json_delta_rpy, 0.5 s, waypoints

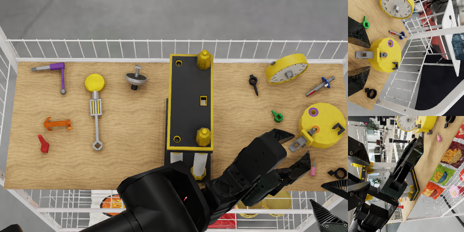R 425 -196 188, 60 72 -34, -77 64 1, 28. L 545 -193 57, 54 -68 -49, -79 -62 0, 34. Camera 238 30 1025, 35 0 -94, 1 -100 0

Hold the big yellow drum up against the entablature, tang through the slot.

{"right": {"position": {"x": -0.1, "y": 0.2, "z": 0.2}}, "left": {"position": {"x": 11.9, "y": -8.7, "z": -12.1}, "rotation": {"roll": 0.3, "pitch": 0.0, "yaw": 0.3}, "grip": 0.37}}
